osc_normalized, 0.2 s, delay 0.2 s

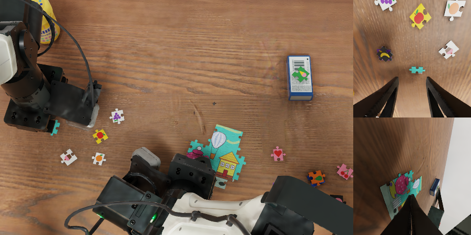R 282 20 29, 77 -24 -59, 55 -20 81, 0. L 351 273 36, 5 0 -100, -99 15 -5, 44. Camera 5 1 850, 39 7 -92, 6 -100 -5

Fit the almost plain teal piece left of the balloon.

[-0.008, -0.010, -0.028, -0.011, 0.009, -0.007, 1.00, -0.012, 0.003, -0.028, -0.002, 0.023, 0.000, 0.03]
